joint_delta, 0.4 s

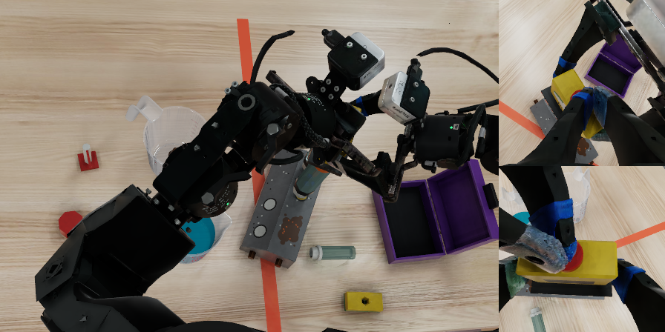R joints 37 54 -58 94 53 30 -21, 314 -59 205, 33 75 -58, 91 -41 -1, 66. L joints -36 -22 44 101 -57 -4 60, 310 -64 250, 30 -74 -60, -81 -53 24, 0. Camera 1 202 865, 37 -20 -91, -8 -98 18

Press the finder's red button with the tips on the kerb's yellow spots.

R500500499503500495495459 L513498507486511489480500
